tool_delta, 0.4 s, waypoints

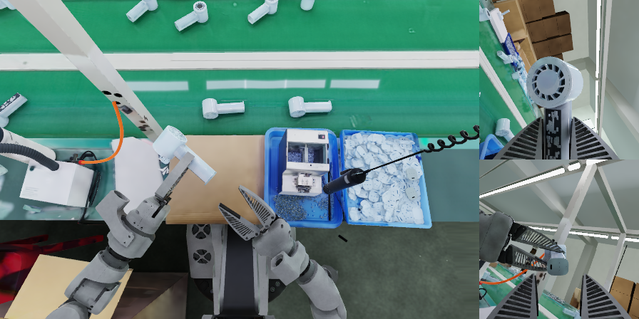R -23 558 66, -68 -34 64, 73 -39 56, 58. L -127 516 153, 57 -8 82, 17 -96 -20, 35. Camera 792, -1 96 29, 100 1 0

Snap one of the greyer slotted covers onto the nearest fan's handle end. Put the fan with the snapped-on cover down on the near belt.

R500500500500500500502 L499481550503488523483
